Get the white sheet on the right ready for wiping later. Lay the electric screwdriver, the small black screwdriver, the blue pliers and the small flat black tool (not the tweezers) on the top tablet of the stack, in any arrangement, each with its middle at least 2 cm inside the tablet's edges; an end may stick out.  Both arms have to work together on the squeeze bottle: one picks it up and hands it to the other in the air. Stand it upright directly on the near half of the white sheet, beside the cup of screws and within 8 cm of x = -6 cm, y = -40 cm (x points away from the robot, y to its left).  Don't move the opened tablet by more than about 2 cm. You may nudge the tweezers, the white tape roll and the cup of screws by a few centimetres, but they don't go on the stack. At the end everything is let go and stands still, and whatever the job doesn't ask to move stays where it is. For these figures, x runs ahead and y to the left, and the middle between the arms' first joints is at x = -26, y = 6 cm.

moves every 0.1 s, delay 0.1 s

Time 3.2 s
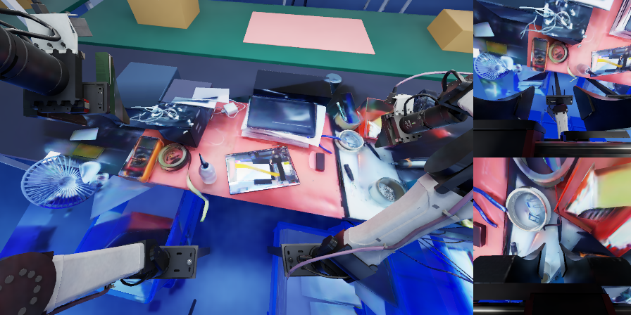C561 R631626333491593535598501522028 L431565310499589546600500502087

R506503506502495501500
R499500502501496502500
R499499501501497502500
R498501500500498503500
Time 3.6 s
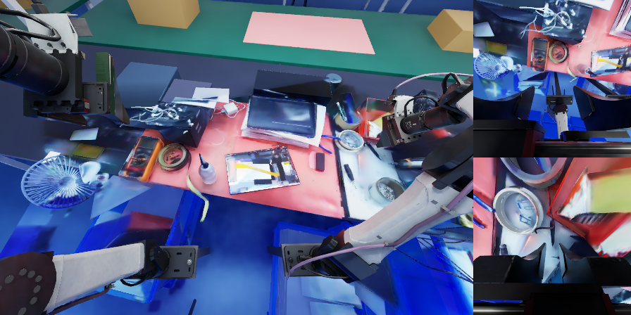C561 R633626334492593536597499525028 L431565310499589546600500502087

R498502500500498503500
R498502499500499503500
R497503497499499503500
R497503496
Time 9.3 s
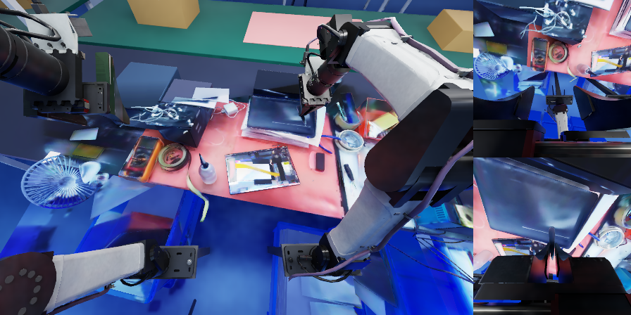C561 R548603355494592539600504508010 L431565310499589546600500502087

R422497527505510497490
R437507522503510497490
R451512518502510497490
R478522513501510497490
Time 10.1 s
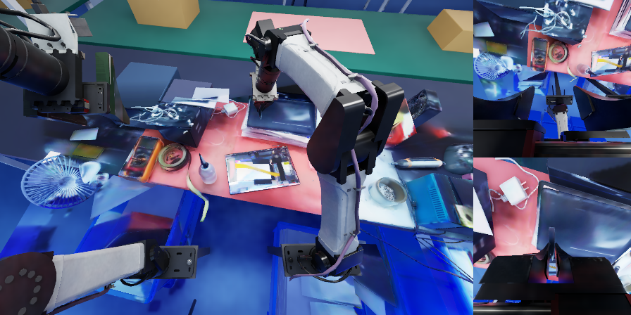C561 R520612363496592538600502504010 L431565310499589546600500502087

R502513514506505498490
R502506514507505498490
R503502514507505498490
R503502512506504498490
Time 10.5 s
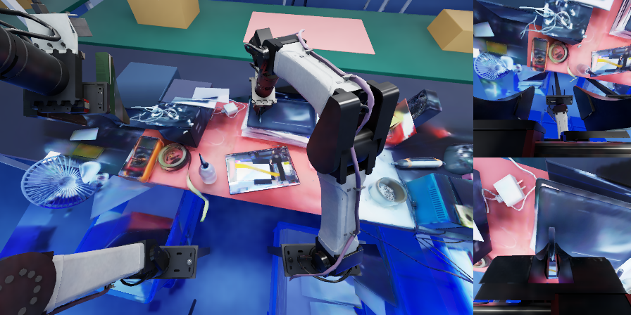C561 R520614364496592539600503504010 L431565310499589546600500502087

R504503510505504498490
R504503509505504497490
R504503509505504497490
R503502508504504498519
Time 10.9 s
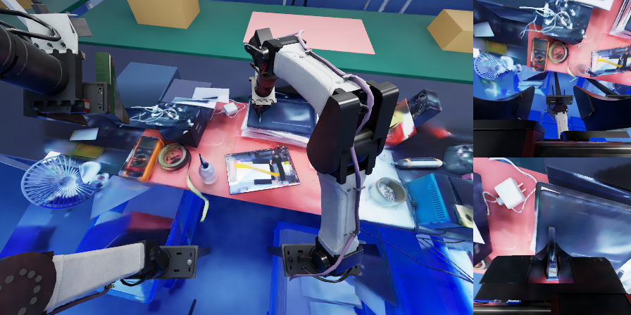C561 R521615365498592540600502502010 L431565310499589546600500502087

R501499507504503499519
R500499504502502500516
hold
hold
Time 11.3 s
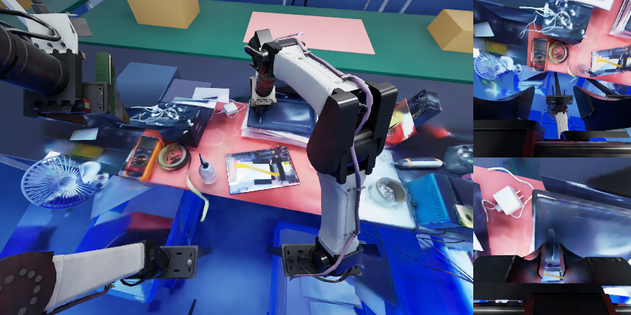C561 R521615367500590543600501499028 L431565310499589546600500502087

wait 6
R499496497
R500492495
R500482489
R500473484
R506466478
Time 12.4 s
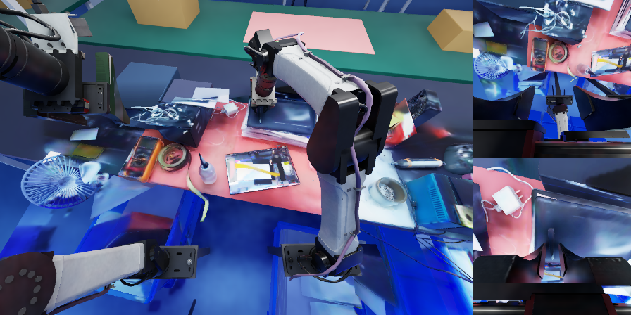C561 R522616366500591542600500499028 L431565310499589546600500502087

R510457474
R529458464
R547465457502499501500
R563475453
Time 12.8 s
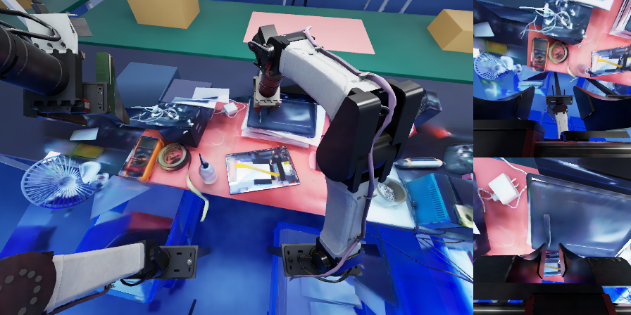C561 R528610354502592538600499498028 L431565310499589546600500502087

R570480461504497502500
R568484463505496502500
R564485463505493502500
R561486463505492502500
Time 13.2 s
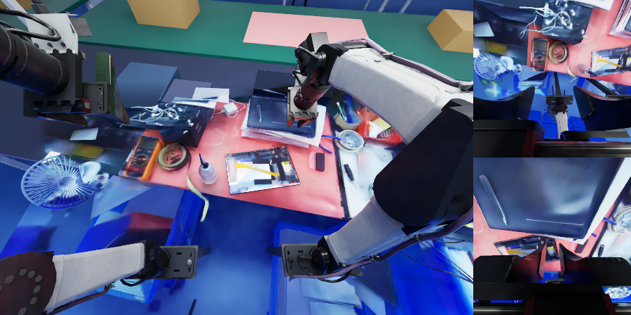C561 R554609340504593535600498493028 L431565310499589546600500502087

R561487463505491502500
R562488462505491502500
R561489461505490502500
R557500463504490501500
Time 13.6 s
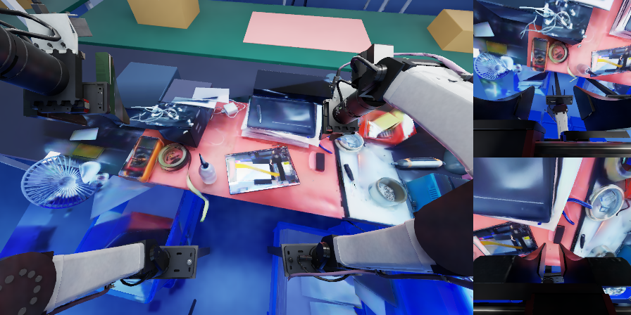C561 R578609326503594535600500491028 L431565310499589546600500502087

R551511465504489501500
R541530470503489501500
R537543476504489501500
R527537487506489500500
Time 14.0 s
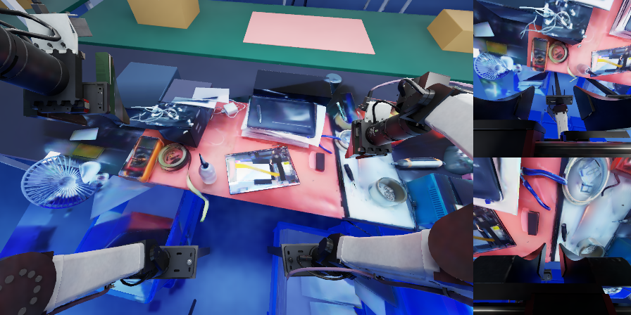C561 R595619312501595531600502492028 L431565310499589546600500502087

R522528497508490499500
R512513507508491499500
R506504510507492499500
R501498510506494500500
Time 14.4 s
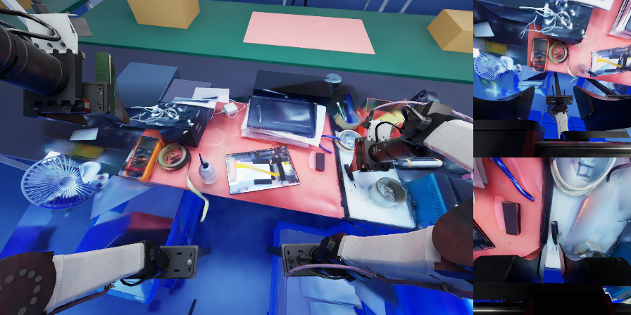C561 R600627309501594533600500497028 L431565310499589546600500502087

R499498507505495500500
R498498505504496501500
R497499504503496501500
R497498503502497502500
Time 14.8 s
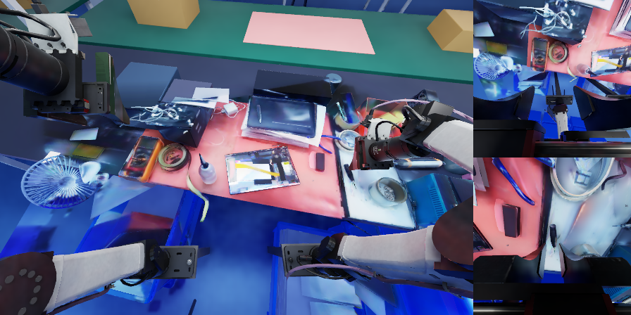C561 R600626311500593536600500499028 L431565310499589546600500502087

R498499502
hold
hold
hold
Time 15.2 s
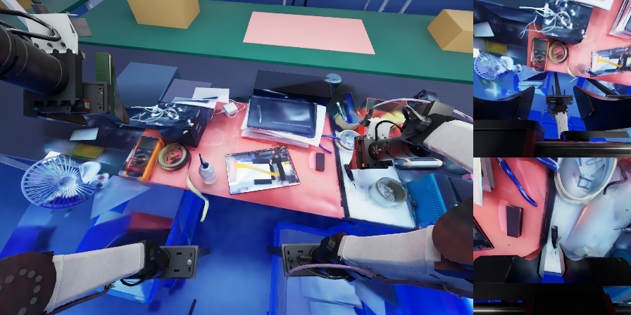C561 R600626311498593537600501502028 L431565310499589546600500502087

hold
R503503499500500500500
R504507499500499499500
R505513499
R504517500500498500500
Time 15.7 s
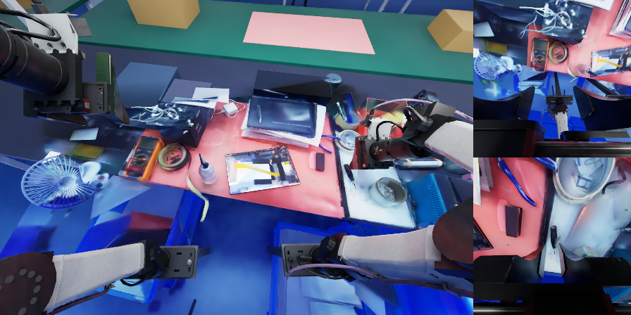C561 R601627311499593538600501502028 L431565310499589546600500502087

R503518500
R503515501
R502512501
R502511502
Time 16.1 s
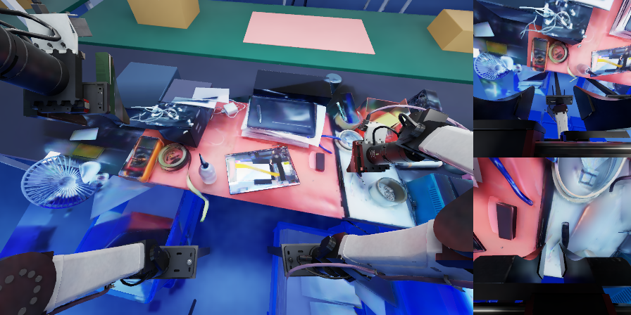C561 R601632311497593537600502503028 L431565310499589546600500502087

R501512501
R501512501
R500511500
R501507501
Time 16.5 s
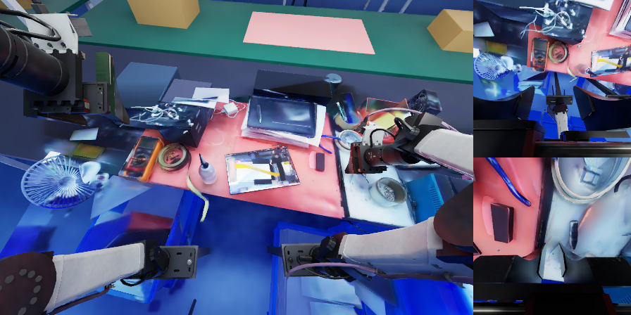C561 R602635311497593537600501503028 L431565310499589546600500502087

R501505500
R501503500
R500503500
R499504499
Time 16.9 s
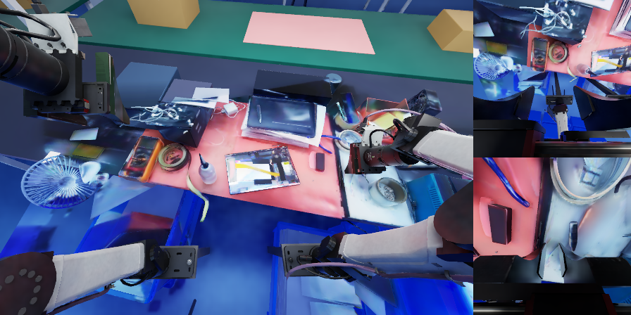C561 R602635311498593538600501503028 L431565310499589546600500502087

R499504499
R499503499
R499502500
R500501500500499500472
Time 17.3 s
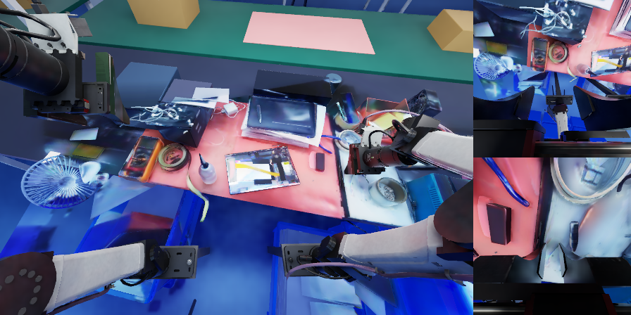C561 R602636311498593537600501503028 L431565310499589546600500502087

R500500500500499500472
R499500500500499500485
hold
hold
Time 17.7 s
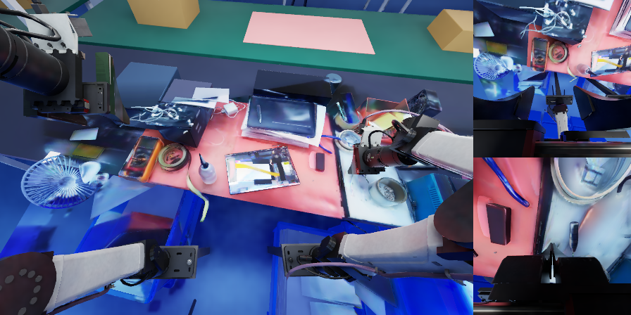C561 R602636311497593538600501504000 L431565310499589546600500502087

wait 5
R501495500500500500514
R501491501500500500509
R504481502500500500521
R507472503500499500513
R516470506500497499516
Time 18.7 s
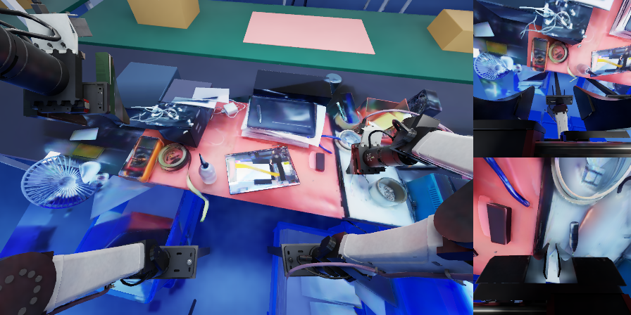C561 R602634312497593537600501505022 L431565310499589546600500502087

R522474507500494499507
R525484505499492500508
R523494503497490502500
R513498500497492503500
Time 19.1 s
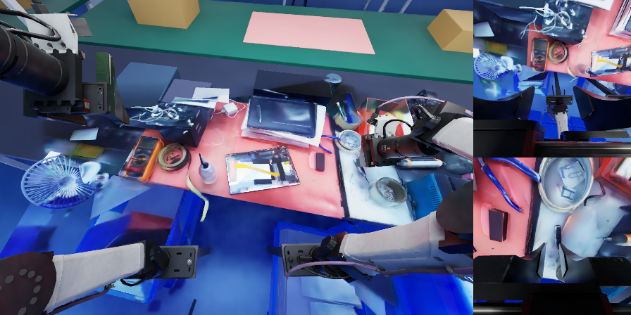C561 R611628315497592539599498510032 L431565310499589546600500502087

R507502499498493502500
R504505500499495502500
R504505500499497501500
R504507500
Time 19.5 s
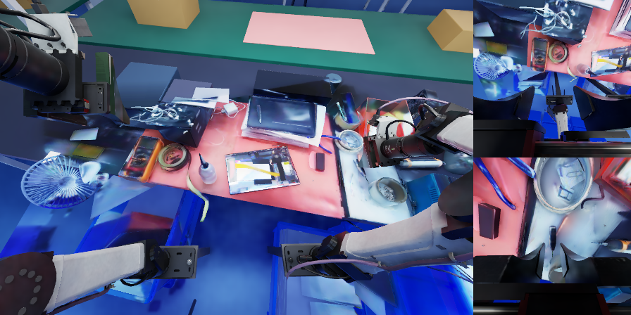C561 R612631315493593537599501516032 L431565310499589546600500502087

R504505501
R503506501
R503509501
R502510500
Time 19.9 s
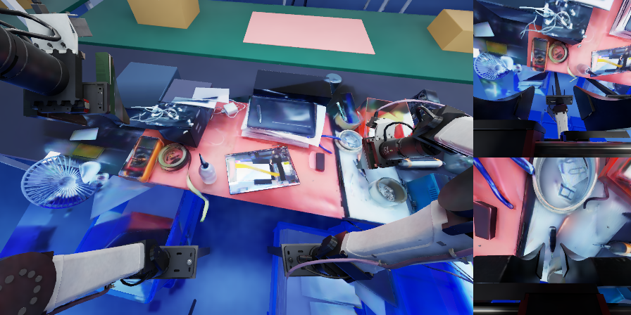C561 R613632315493593537599500517032 L431565310499589546600500502087

R502510499
R502510500
R502508500
R502505500
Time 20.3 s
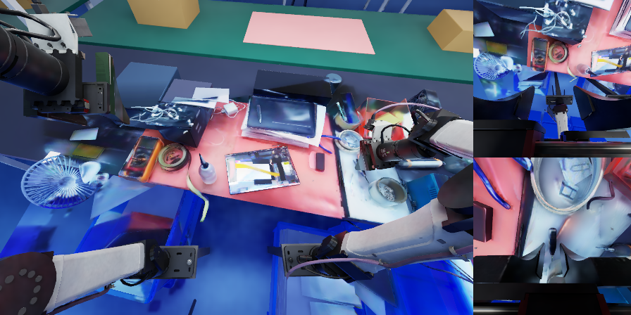C561 R613635315493593537599501517032 L431565310499589546600500502087

R502503500
R502502500
R502502499
R501502499
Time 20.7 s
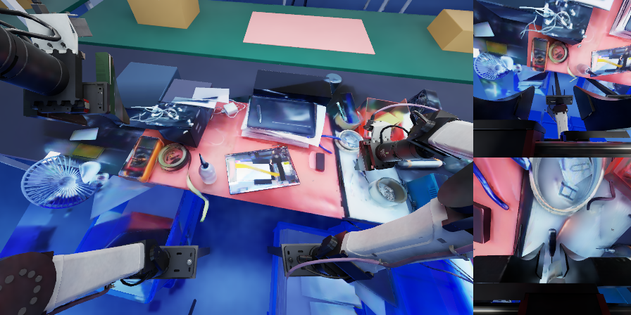C561 R613635315493593537599500517032 L431565310499589546600500502087

R501502499
hold
hold
R500500500500500501467
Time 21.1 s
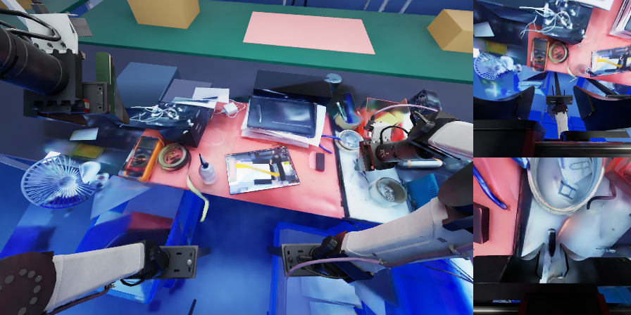C561 R613636315493593537599501516032 L431565310499589546600500502087

R500500500500500500467
R500500500500500500483
R500499500500500500483
R500499500500500500483
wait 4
R500491500
R500483500
R494465505
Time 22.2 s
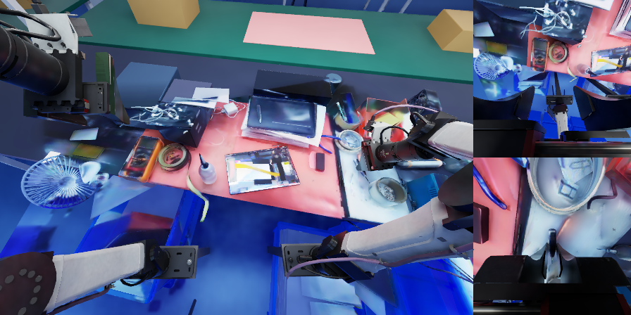C561 R613636315493593537599501516017 L431565310499589546600500502087

R489446510501501499490
R474430519502503499490
R458422525502505499490
R445425528501507500490
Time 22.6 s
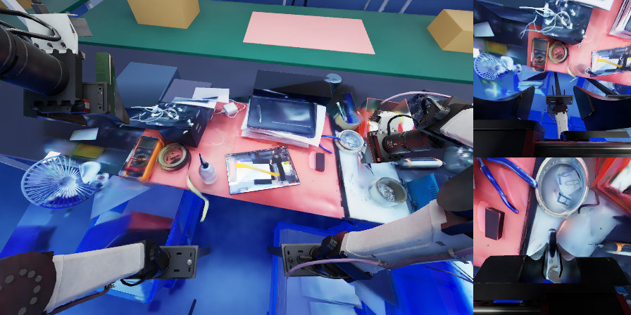C561 R609621321493592540599500517017 L431565310499589546600500502087

R441432525499510500490
R437452523498513501490
R434466525498514500490
R431478528499515500490
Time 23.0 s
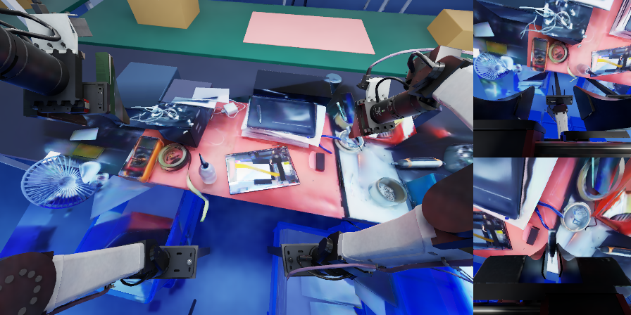C561 R588607333492591540599502515017 L431565310499589546600500502087

R431481533500515499490
R434485538501516498490
R435492541501517498490
R435497540500517498490
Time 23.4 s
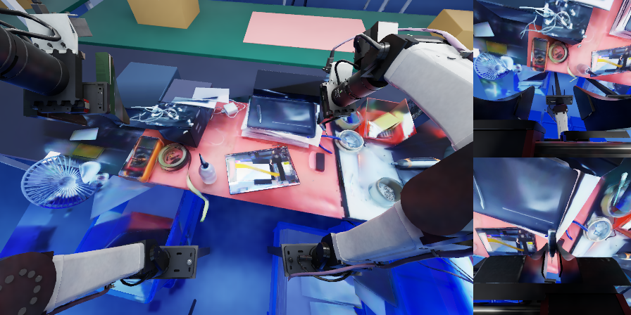C561 R562603345493591541599503510017 L431565310499589546600500502087

R435496540501517498490
R436494541502517497490
R438494540502517497490
R453502531501515497490
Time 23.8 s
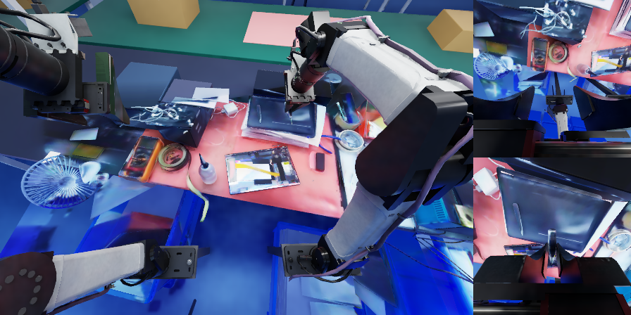C561 R538603360496590543600503502017 L431565310499589546600500502087

R468512522500513497490
R489522511499511496490
R500525510500509496490
R505521509502507496490
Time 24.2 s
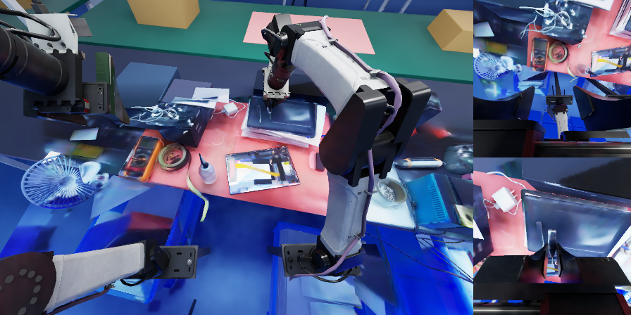C561 R529609365499591541600503496017 L431565310499589546600500502087

R504520510503506497490
R503515510503505497490
R502511510504504497490
R502506509504504497490
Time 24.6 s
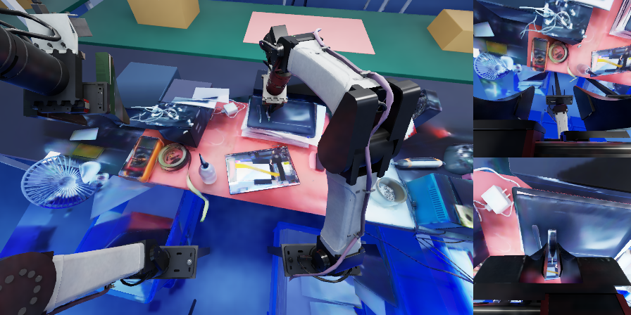C561 R530614365500592540600503494017 L431565310499589546600500502087

R502504507503504497490
R502501507504504497490
R503501507503504497490
R503501507503504497490
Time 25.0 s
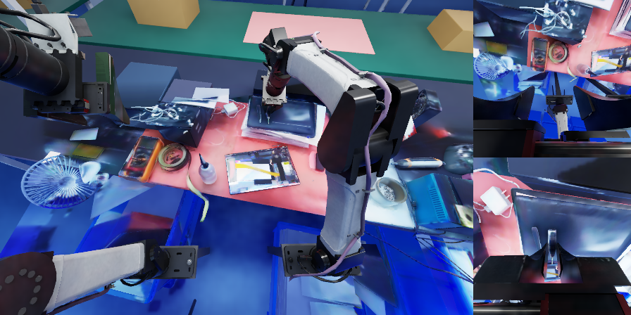C561 R530615365500591541600503494017 L431565310499589546600500502087

R503501506503504497490
R502501506503503498515
R502501504502502498515
R500502502501501499513
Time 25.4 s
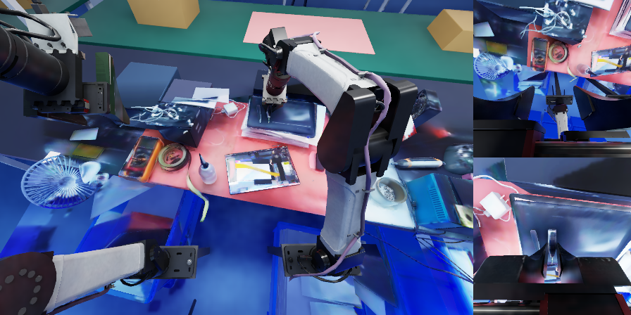C561 R531614367503590543600501491030 L431565310499589546600500502087

R500502500
R499502499
R498502498
R498502498
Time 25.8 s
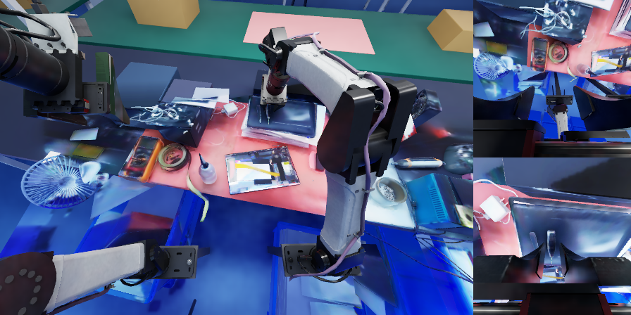C561 R531615368504590544600500490031 L431565310499589546600500502087

R498501498
R498500499
R498499500
R498499500
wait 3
R499495498
R499491496
R499481490
R498472485
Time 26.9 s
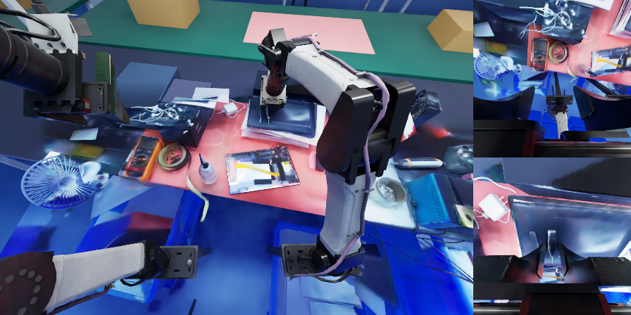C561 R530615367504590543600500491031 L431565310499589546600500502087

R499462480
R499452477
R511446476503504501500
R523444475504507501500
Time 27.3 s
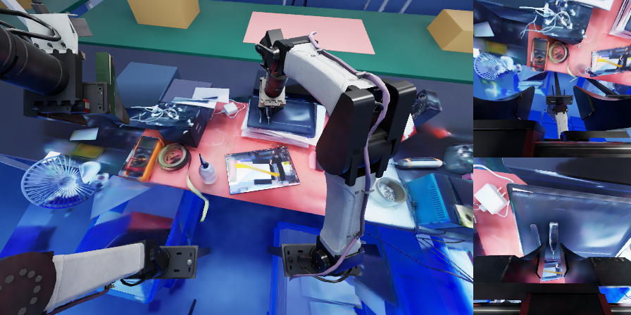C561 R529612362504592540600499491031 L431565310499589546600500502087

R549455472504515501500
R571471467501521501500
R590485466499526500507
R594488470501528500507
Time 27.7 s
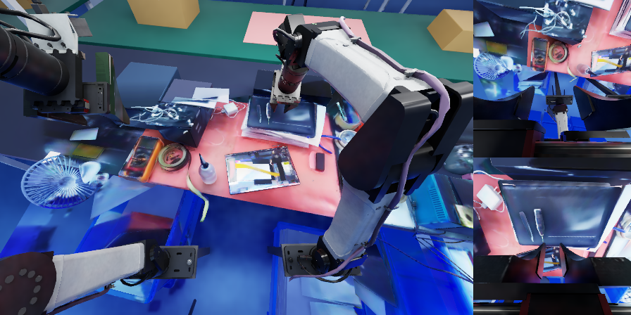C561 R545605354509592538597501476033 L431565310499589546600500502087

R588487472503527500508
R583485475505526500500
R583483477506526500505
R583484476506526499500
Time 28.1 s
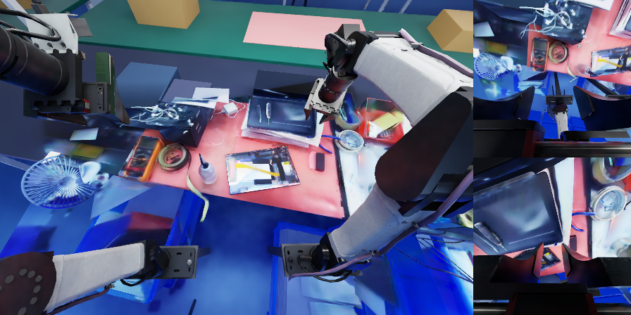C561 R573607346519593531586500450042 L431565310499589546600500502087

R583486474505525499505
R582486473504525499500
R582486472504525498505
R582488472504525498500
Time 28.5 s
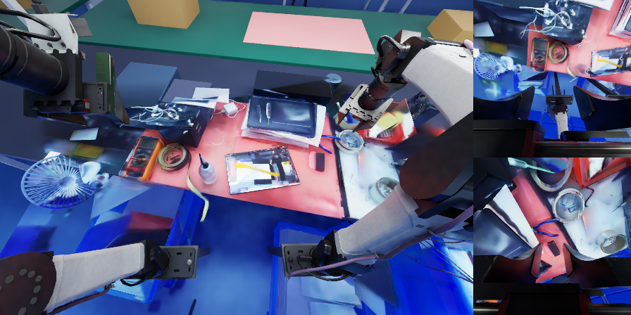C561 R600608338526593525569500428047 L431565310499589546600500502087

R582489475503525498505
R584491477502525499500
R583498475501525500505
R579503469498525501500
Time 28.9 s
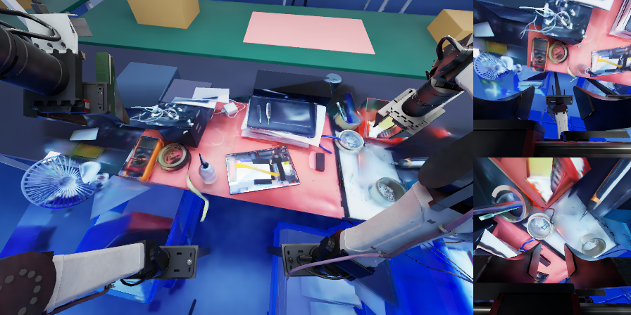C561 R628607332534592521547503412052 L431565310499589546600500502087

R574513467497525502500
R570520468497525502500
R566529468497525502500
R564534467497526502500
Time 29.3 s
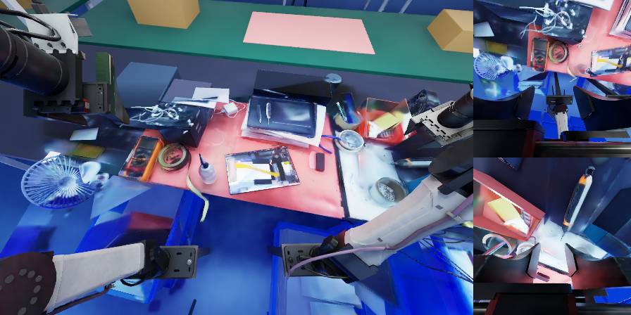C561 R653614325537592511524503403054 L431565310499589546600500502087

R552526472498522502500
R540518476498518501500
R520504482498511501500
R507495487498507501500
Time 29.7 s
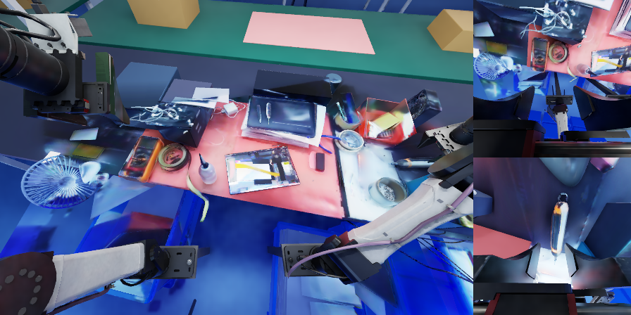C561 R669624320538592504505502400054 L431565310499589546600500502087

R500493489498504501500
R500494489498503501500
R500496489498502501500
R499496489498502501500
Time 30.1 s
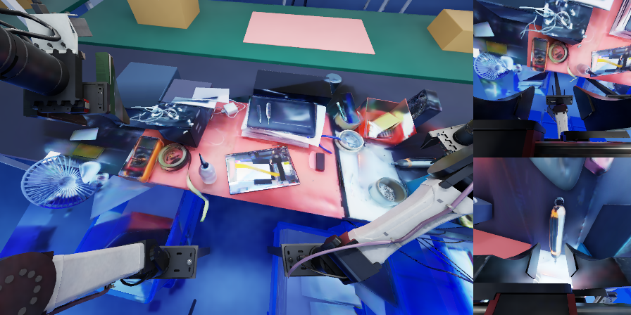C561 R669624320538592504504502400054 L431565310499589546600500502087

R498496492
R500495493
R501495495
R502495496
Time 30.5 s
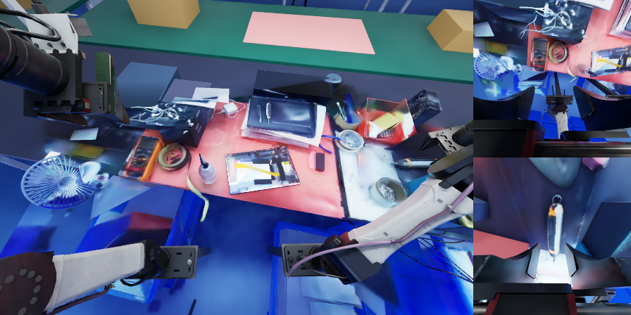C561 R668624318537593501503500400054 L431565310499589546600500502087

R502495498
R502494500
R501495501
R501495502
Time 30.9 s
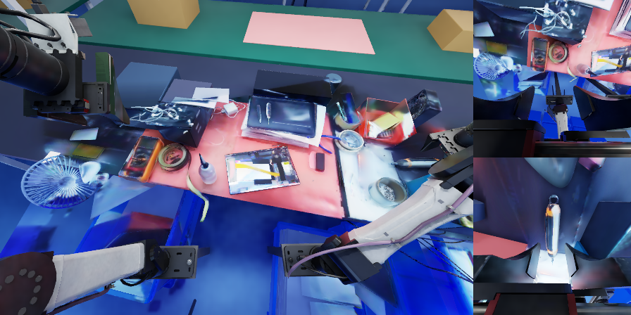C561 R668624317536593501502500400054 L431565310499589546600500502087

R501495502
R501495502
R500495501
R500495501
R500495501
R500496501
R500496501
R500496501
R500497501
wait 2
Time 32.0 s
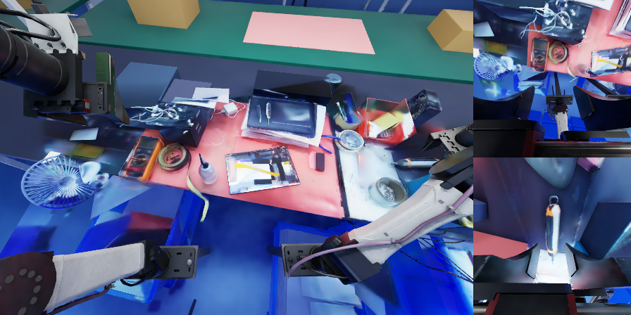C561 R668623317537593501502501400054 L431565310499589546600500502087

hold
R500504500
R499510499
R498519498
R500525499
R503526502
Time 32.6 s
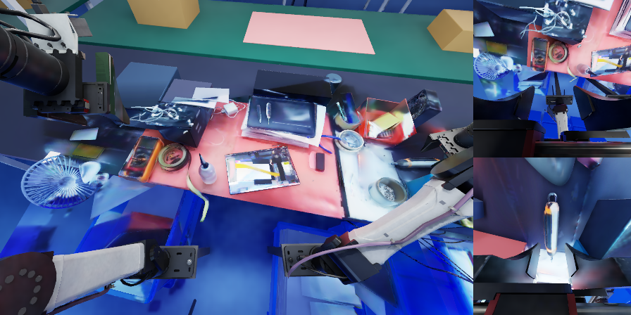C561 R667625316536593500502500400054 L431565310499589546600500502087

R504524503
R505521503
R504517502
R504515502
